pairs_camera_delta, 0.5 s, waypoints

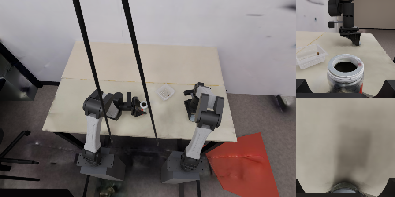R 296 126 1059, -2 54 84, 99 -13 11, 48. L -22 75 1066, 99 2 14, 5 87 -50, 44. Camera 996, 1 -49 -87

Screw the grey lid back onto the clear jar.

R: position x=-138 y=-74 z=-90 rotation rx=+9.0 ry=-2.8 rz=+2.5 grip=-44 | L: position x=+0 y=+0 z=+0 grip=-44
